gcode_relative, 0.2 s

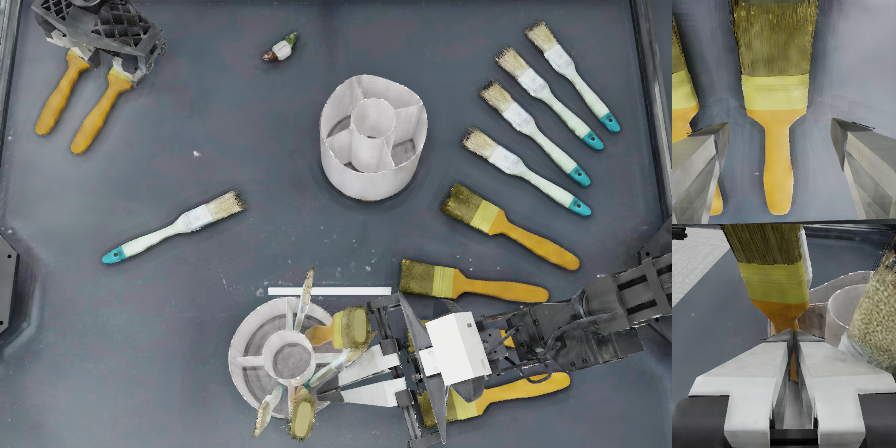R -119 2 112, -26 96 -13, 97 26 0, 0. L 283 274 43, -13 6 -99, -44 -90 1, 57. Camera -148 -4 822, 28 0 -96, -1 -100 0

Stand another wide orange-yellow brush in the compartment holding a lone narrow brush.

T2 G91 G1 X0.1 Y-0.2 Z-0.2 A0.0 B0.0 C0.0 S57.9
